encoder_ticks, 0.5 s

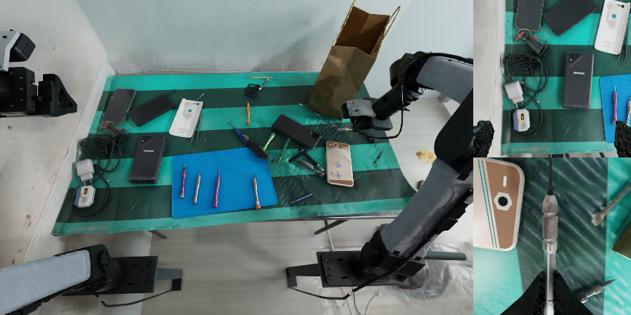R joints -17 120 93 -62 -12 -106, 395 -390 53, 7 19 -98, 100 -2 7, 8. L joints 13 78 98 -85 7 10, 273 352 301, 45 -2 -90, 2 -100 3, 93. Camera -5 14 609, 48 -3 -88, -3 -100 1
1859,3411,3109,1338,1910,839,8,2192,2931,3163,1084,2132,2156,93

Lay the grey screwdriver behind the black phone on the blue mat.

2004,3060,2742,1441,1930,1325,0,2192,2931,3163,1084,2132,2156,94
